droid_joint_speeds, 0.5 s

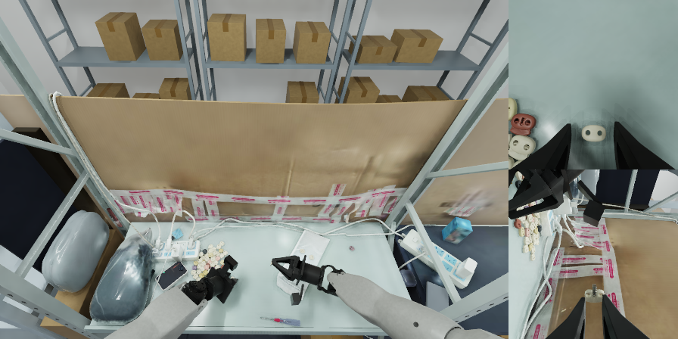R joints -27 -30 70 57 71 26 -50, 530 -14 140, 31 95 3, -6 -1 100, 13. L joints 13 35 -54 -73 31 13 8, 524 136 18, 52 -46 -72, -67 -74 0, 33. Torso joints -62. Base. Camera 161 62 944, 71 -1 -71, 0 -100 1

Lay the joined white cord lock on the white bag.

[0.00, 0.00, 0.00, 0.00, 0.00, 0.00, 0.00, 0.90, 0.01, -0.02, -0.01, 0.04, -0.01, -0.03, 0.01, 0.61, 0.000, 0.000, 0.000, 0.000]
